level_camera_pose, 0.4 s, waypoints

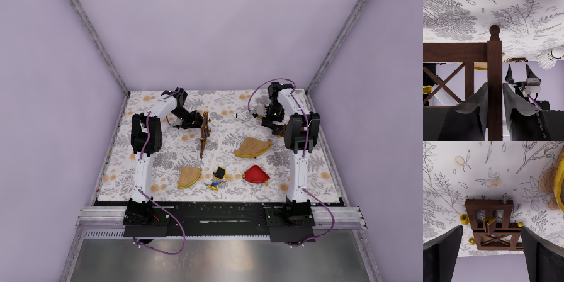R 341 816 575, 6 100 -3, 27 1 96, 76. L -51 778 552, 63 77 -14, 22 0 98, 18. Camera 858, -2 86 51, 100 2 0
R585704394506600497527501596076 L487694388563577486522500598018

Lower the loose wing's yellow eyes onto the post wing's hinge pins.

R585710393506600496527503596076 L487695388563577486521500598000
